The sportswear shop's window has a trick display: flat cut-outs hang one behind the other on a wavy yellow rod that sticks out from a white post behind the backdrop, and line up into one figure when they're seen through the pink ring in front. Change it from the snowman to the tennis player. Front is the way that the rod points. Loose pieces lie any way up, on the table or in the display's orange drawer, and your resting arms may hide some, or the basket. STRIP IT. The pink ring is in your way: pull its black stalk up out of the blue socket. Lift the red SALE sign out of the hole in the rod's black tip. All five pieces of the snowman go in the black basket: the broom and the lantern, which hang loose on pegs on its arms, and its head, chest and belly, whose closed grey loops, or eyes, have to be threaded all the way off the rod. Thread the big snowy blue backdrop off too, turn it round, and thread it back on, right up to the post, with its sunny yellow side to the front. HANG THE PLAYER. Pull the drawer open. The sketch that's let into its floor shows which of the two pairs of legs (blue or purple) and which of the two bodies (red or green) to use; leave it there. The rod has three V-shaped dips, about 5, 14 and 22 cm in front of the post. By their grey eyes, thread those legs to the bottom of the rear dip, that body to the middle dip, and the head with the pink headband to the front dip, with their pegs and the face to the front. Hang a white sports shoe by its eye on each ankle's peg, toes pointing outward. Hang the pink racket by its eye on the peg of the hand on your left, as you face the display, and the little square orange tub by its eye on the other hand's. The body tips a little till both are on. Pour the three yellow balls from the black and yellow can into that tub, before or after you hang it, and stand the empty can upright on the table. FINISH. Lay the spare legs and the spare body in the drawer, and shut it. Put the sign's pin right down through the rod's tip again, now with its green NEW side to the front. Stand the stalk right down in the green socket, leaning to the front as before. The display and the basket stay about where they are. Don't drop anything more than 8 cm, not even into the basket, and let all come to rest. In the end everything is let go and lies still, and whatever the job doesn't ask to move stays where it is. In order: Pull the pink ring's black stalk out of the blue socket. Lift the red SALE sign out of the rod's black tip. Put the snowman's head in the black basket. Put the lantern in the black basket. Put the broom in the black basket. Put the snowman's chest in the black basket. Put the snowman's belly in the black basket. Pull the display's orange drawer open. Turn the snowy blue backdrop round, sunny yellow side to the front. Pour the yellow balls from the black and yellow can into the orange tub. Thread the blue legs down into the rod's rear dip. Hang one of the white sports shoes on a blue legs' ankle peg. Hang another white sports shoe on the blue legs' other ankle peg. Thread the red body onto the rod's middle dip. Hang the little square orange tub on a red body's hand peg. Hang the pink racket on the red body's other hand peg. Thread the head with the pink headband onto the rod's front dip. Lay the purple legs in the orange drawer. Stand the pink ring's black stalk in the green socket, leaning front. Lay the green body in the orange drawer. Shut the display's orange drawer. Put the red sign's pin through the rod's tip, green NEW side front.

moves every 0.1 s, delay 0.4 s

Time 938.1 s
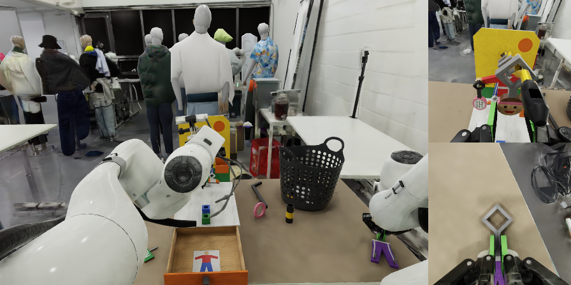C520 R634649428514594531591500458009e608518321 L490574439501525597599484503036e445557276

R500488500 L500500500500500500516
R500475500 L500500500500500500516
R484467502498500500491 L500500500500500500516
R469471503497501500491 L500500500500500500515
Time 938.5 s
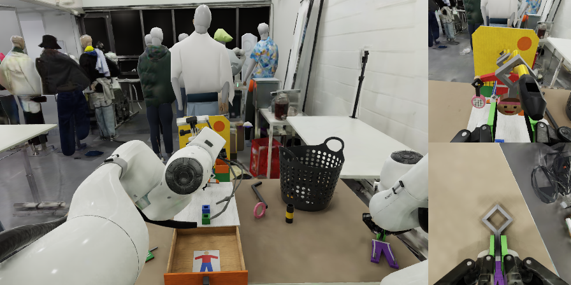C520 R634649428514594531591500458009e608518320 L490574439501525597599484503036e445557276

R446482507495501500491 L499497488500500500507
R438487509495502500491 L499494475
R431488507495502500491 L484495471495498501500
R433488506496501500491 L469499477490497502500
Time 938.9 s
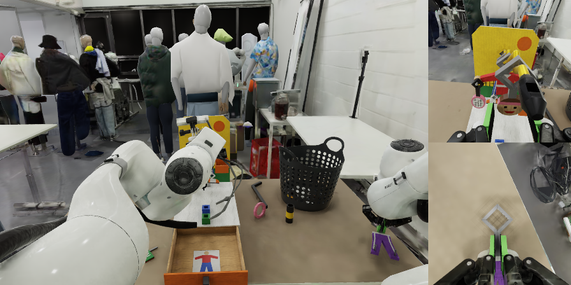C520 R631640429515594530591499458009e608519313 L490574439501525597599484503048e444558275

R434489503496501499491 L448503494484497504500
R433490501497502499491 L439508503481498505500
R432490499 L434510505479498504500
R432490498499501499491 L436509502479499503500
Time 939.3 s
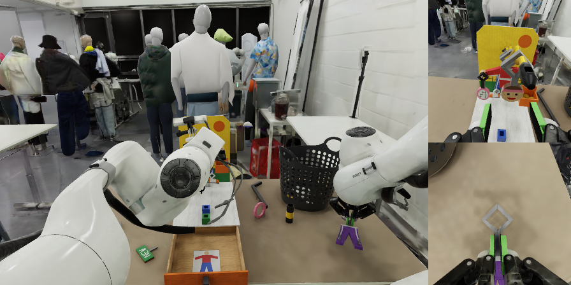C520 R605635431516596524590496457009e606519313 L487573431500528596599485505052e437557270

R434491495 L436510500479501503500
R433492493 L436511501480502502500
R433493490501501500491 L436513501481504501500
R433493489 L436512500482504500500
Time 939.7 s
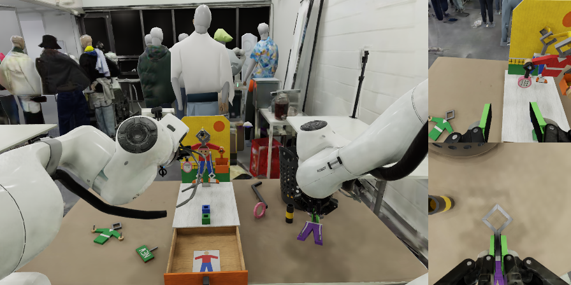C520 R577632431517596520589494456009e602518318 L461576431494552585599492513052e421544271

R433495487502501501491 L439511499483505498500
R435496487502501501491 L443511499484506498500
R435497485504501501491 L459507499489505498500
R434496484505501501491 L473505499493504499500
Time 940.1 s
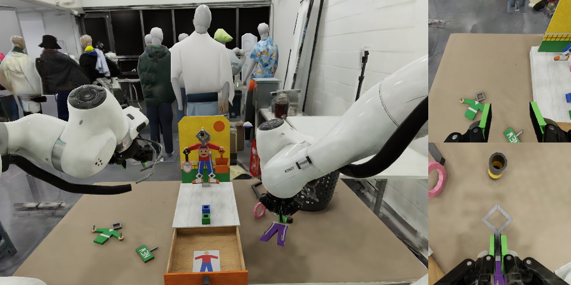C520 R549630427518596521589493455009e597518324 L434581431494574567599497512052e407536275

R444503487505501501491 L491502498497502500500
R457510490504501500491 L498501499
R479523496
R492531499
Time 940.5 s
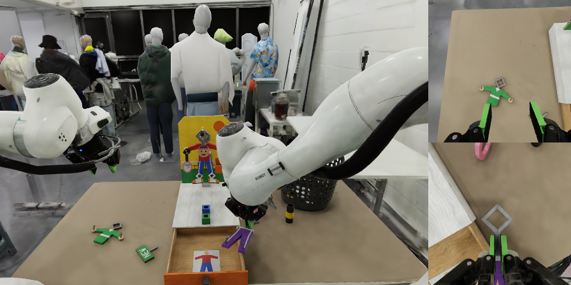C520 R521630420516596525589497454009e591518331 L413585431500585552600496506052e399532279

R502526502
R500517501
R499507500
R499507500
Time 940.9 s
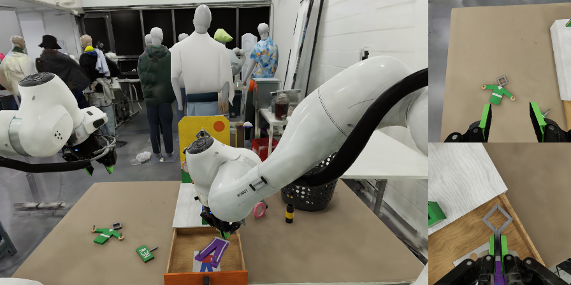C520 R506635416516595529588500453009e585520338 L411586430501586551600496505052e398532280

R499503501
R500499501
R500498500
R500498500
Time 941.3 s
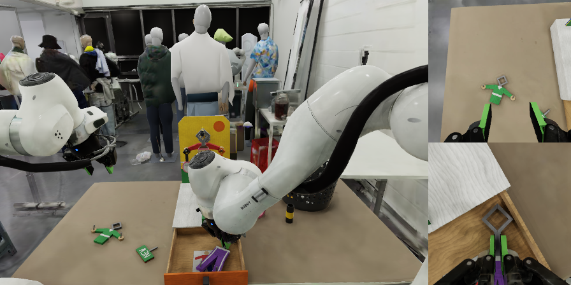C520 R506645416516595529588500453009e582522343 L411586430501586551600496505052e398532280

R500498500
R500498500
R500498500
hold
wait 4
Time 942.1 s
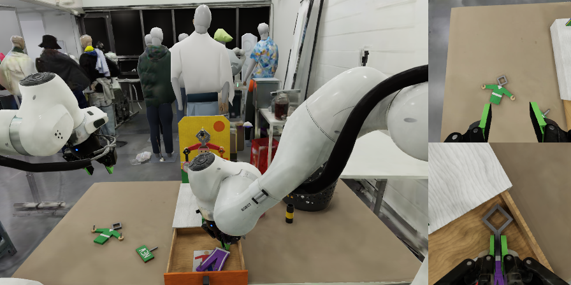C520 R506646417515594529588500453009e582522344 L411586430501586551600496505052e398532280

hold
R500500500500500500514 L497512500496503501500
R500500500500500500513 L495524501492505502500
R499486498500500500513 L491545503486510504500
R498472495500500500505 L488557503483513505500
R504459503502496502500 L486566502481514504500
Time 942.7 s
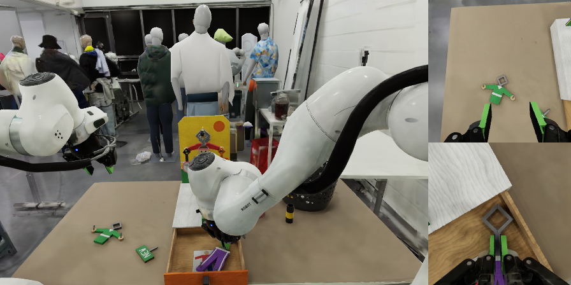C520 R506645417516594529588500453009e582522343 L411586430501587550600497504052e398531282

R511460512503492503500 L485565501481515504500
R526468534503486506500 L486562499482515504500
R533474546501481508500 L487558500484514503500
R534482557498479509500 L490541500489511501500
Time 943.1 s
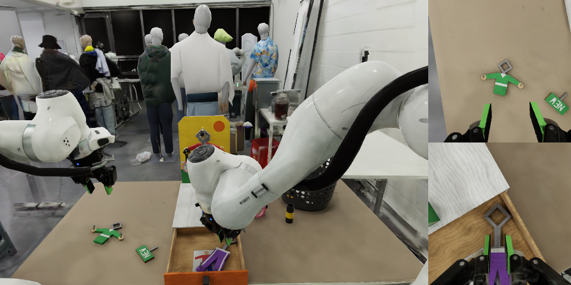C520 R506637416515594530589501454022e584520339 L407607430501595530599502490052e396525295

R529487558496479508500 L493527501493507500500
R521495561494480505500 L497508501498503500500
R520500565493481503500 L499502499
R518507566494483497500
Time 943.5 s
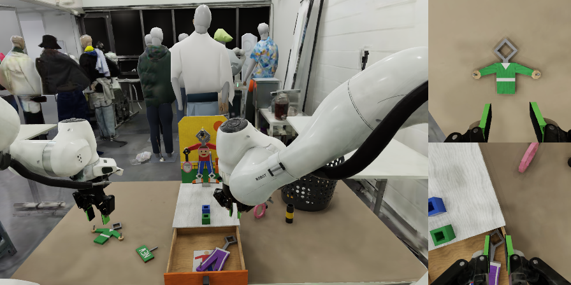C520 R516624431499594534596510475022e591518331 L402632429500600505595501469052e395519318

R516508566496485494500
R517513564498489489500
R520517564500492487500
R525523560502497488500
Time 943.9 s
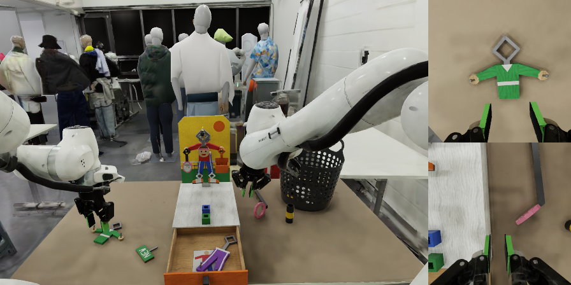C520 R526622453486595526599515499022e592519341 L401637429500600500594500465052e395518325

R526525555502501491500
R523520539502502495500
R516514527501502497500
R506506510
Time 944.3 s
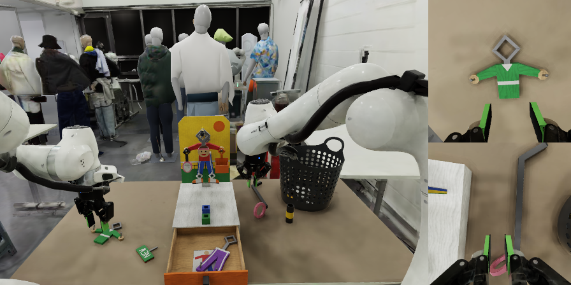C520 R535628483496598522599500517022e585529365 L401637429500600500594500465052e395518324

R502501504
hold
hold
hold
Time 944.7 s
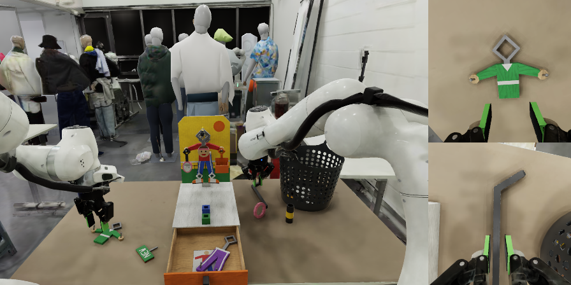C520 R542636497503597524599493515022e583537376 L401637429500600501594500465052e395518324

hold
R501512502500501500511 L500512500
R500524504499501500511 L500524500
R499529505500500500510 L500529500
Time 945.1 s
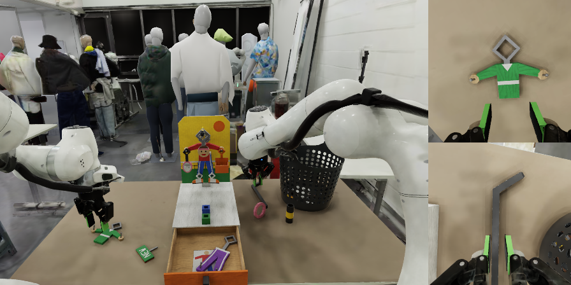C520 R542635498504597524599493515022e582538377 L401637429500600501594500465052e395518324

R499523505 L500524502
R500515503 L500516501
R501515502 L500517501
R501510502 L500511501
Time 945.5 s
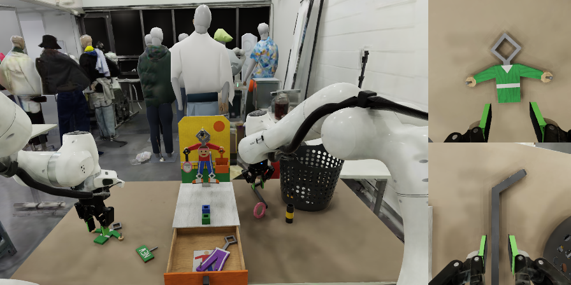C520 R543642498504597523599493514033e582540379 L401643429500600501594500465052e395518327

R500503501 L501504502
R500498500
hold
hold
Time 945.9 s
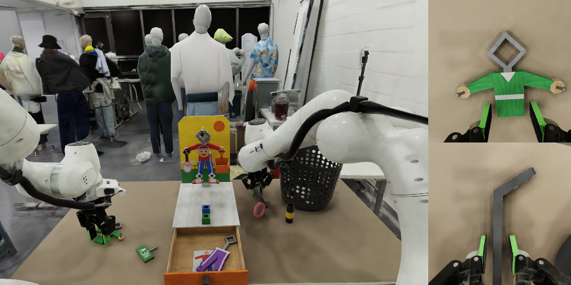C520 R542649499504597523599493514034e581542382 L401650429500600501594500465052e395519332

hold
hold
R500500501500500499466 L500500500500500500460
R500500501500500499466 L500500500500500500460
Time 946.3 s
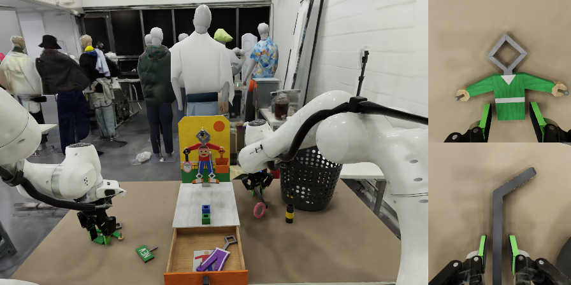C520 R543649499504597523599493514034e581543382 L401650429500600501594500465052e395519333

R500500501499500500469 L500500500500500500460
R500500500499500500478 L500500500500500500461
R500500500500500500487 L500500500500500500462
R499500500500500500487 L500500500500500500462
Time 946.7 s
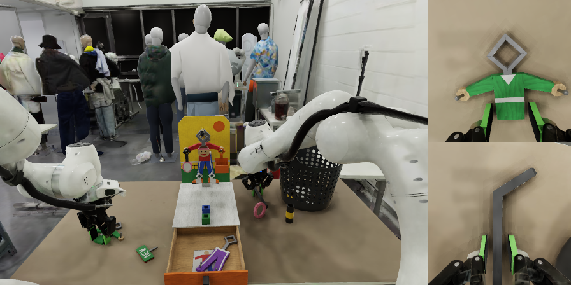C520 R542649499504597524599492514027e581543382 L401650429500600501594500465044e395519333

R500500500500500500487 L500500500500500500462
hold
hold
hold
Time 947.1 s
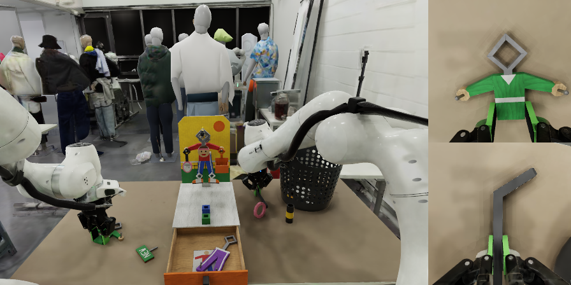C520 R542649499505597523599492514013e581543382 L401650429500600501594500465038e395519333

hold
L500489500
L500477500
L509468498500504500490
L518469495500509500490
L538477492500517500490
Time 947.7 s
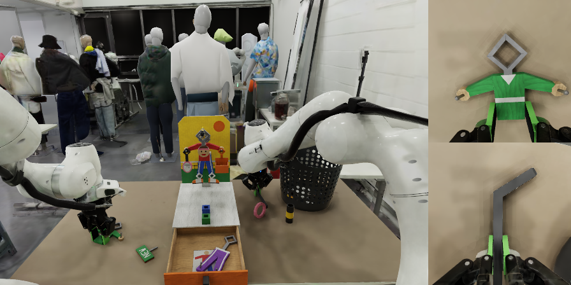C520 R543649499505597523599492514013e581543382 L401650429500600501594500465038e395519333

L550480489500523500490
L559482486499526500490
L558482486500526500490
L558486486500527500490
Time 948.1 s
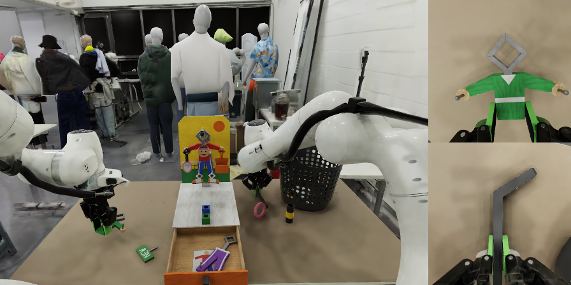C520 R543649499505597523599492514013e581543382 L406638428500600501589500455038e395518325

L559489484500528500490
L560495482499528501490
L559498483500528500490
L557502483500527500490
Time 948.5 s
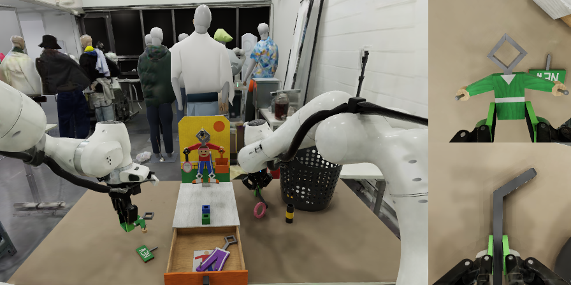C520 R543649499505597523599492514013e581543382 L427632424500600501569500428038e396518321

L554503483500525500490
L539512488500518500490
L526521493500512500490
L508530500500505500490
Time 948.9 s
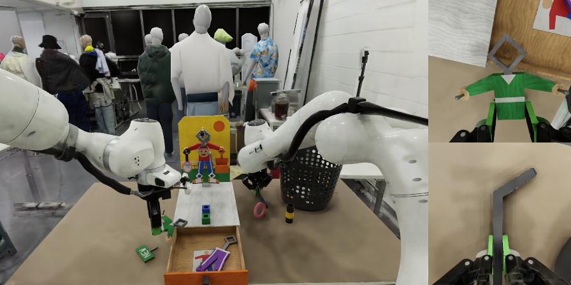C520 R543649499505597523599492514013e581543382 L452629417500600501533501406038e398518323

L503533501
L500525502
L500516502
L500509501
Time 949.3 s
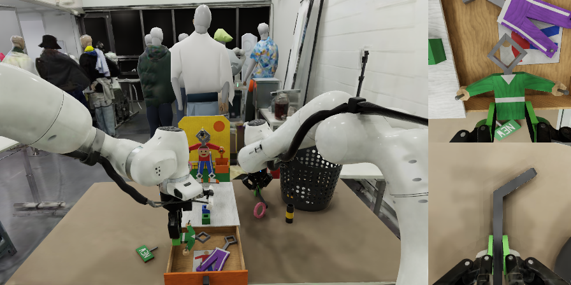C520 R543649499505597523599492514013e581543382 L470635411500600500504500400038e403519329

L500510501
L500508501
L500502502
hold
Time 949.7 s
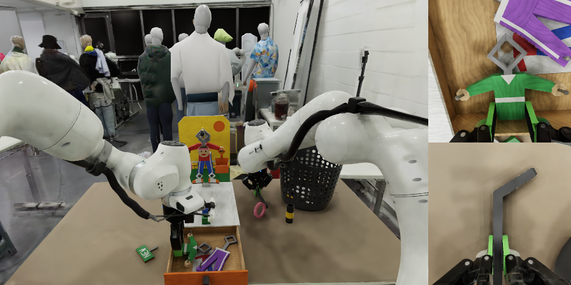C520 R543649499505597523599492514013e581543382 L470644411500600499504499400038e406520335

hold
hold
hold
L499500500501500500514
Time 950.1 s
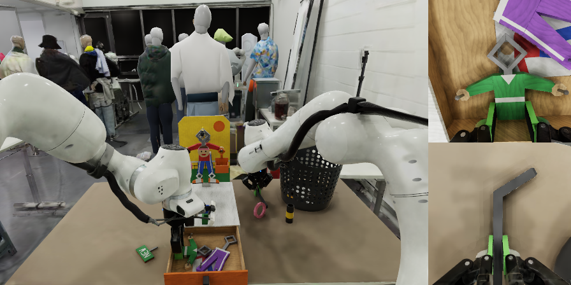C520 R543649499505597523599492514013e581543382 L470647411500600500504500400038e406520336

L500500500501500500512
L500488500500500500512
L500475500500500500506
L502465494501506501500
L505465488503512501500
L511480478506520504500
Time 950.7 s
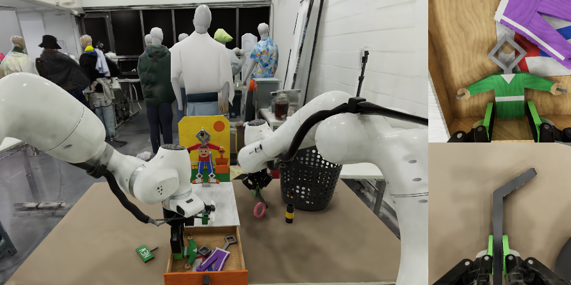C520 R543649499505597523599492514013e581543382 L470646411500600501504501400047e406520335

L514490474508527506500
L516498471508530506500
L516496474507530506500
L514495475506530507500
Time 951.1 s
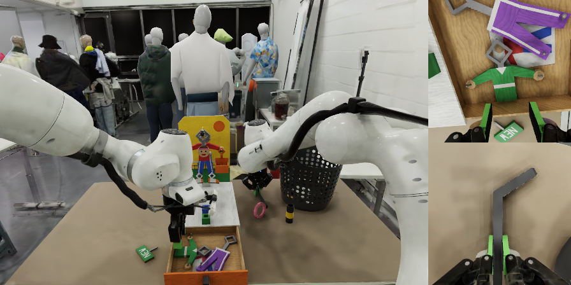C520 R543649499505597523599492514013e581543382 L472633408499600504491504400050e402519327

L517496473506530507500
L516497473506530506500
L514499474507529506500
L514502474507530506500
